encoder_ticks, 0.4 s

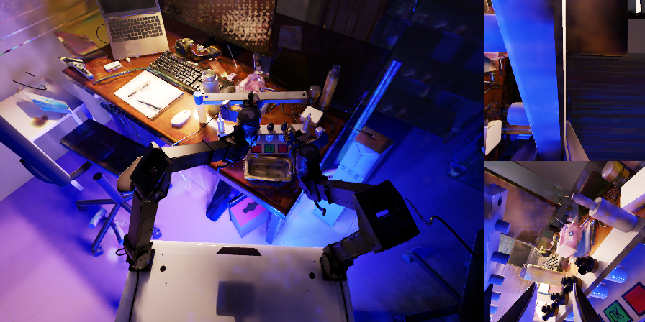R joints 23 82 31 48 17 67, 408 -175 164, 99 13 -11, -4 -42 -91, 36. L joints -48 117 87 32 -40 -88, 479 -45 249, 99 -11 1, -1 2 100, 17. Camera -177 -36 839, 56 3 -83, 5 -100 -1
2309,2983,2399,2588,2236,2814,36,1503,3377,3042,2416,1593,1042,17

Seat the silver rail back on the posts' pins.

2285,2977,2406,2638,2214,2912,36,1478,3448,3091,2424,1567,1040,0
